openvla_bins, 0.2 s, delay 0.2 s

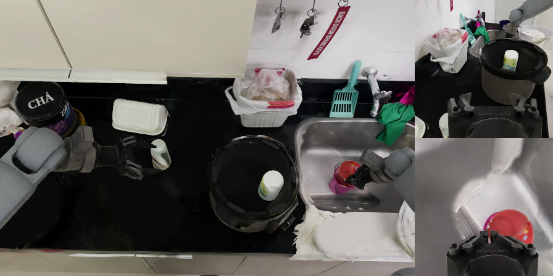R 515 159 1260, -18 26 95, 55 -78 32, 5. L -136 55 924, 78 8 62, 29 83 -47, 74. Camera 1308, 2 -49 -87

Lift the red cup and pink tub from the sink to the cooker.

128 127 127 128 128 128 0 128 128 128 128 128 128 187
